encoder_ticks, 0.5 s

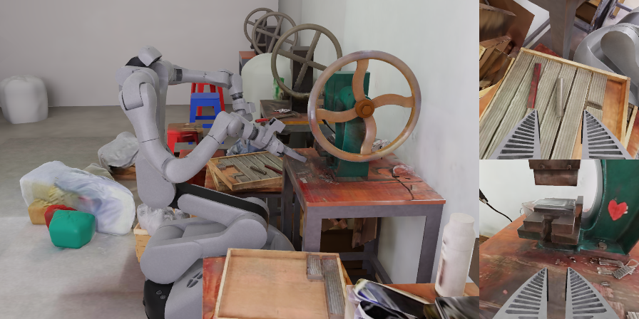R joints -68 -14 -33 -125 54 -63 -48, 602 58 263, 81 32 -50, 36 -93 -1, 30. L joints 146 69 -57 -105 -24 36 -65, 358 491 175, 30 -30 -90, -70 -71 0, 71. Camera 527 -1768 915, -9 93 -34, 99 10 0
1276,1893,1674,631,2666,1329,1506,30,3707,2838,1397,857,1779,2460,1304,71

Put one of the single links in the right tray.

1331,1918,1646,734,2631,1370,1545,22,3708,2839,1397,858,1778,2459,1305,72
